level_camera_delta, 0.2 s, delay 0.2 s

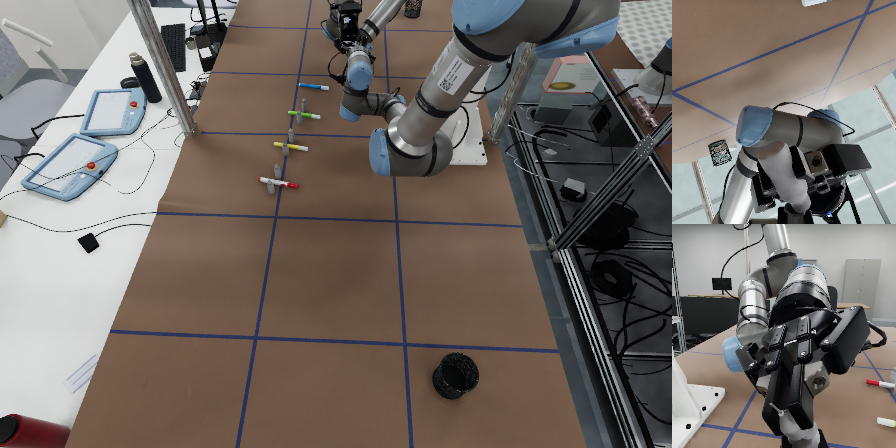R 67 807 1332, 12 28 -95, -99 0 -13, 20. L 77 766 1340, 1 23 97, -91 -41 10, 15. Camera 1006, 0 82 57, 100 0 0

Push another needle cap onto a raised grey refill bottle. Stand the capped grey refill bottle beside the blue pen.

R500500500500500500480 L494500500500501501485
